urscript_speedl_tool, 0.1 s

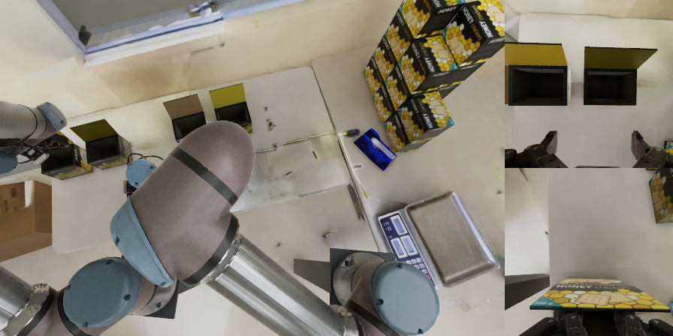R -361 988 224, -15 99 6, -13 -8 99, 39. L -716 897 349, 7 100 6, 97 -8 24, 88. Camera 1192, -3 95 30, 100 3 0

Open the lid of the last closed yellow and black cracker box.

speedl(in_tool([0.030, -0.001, -0.001, 0.00, 0.00, 0.00]), a=5) # right
rq_move(141) # right
speedl(in_tool([0.000, 0.000, 0.000, 0.00, 0.00, 0.00]), a=5) # left
rq_move(1) # left
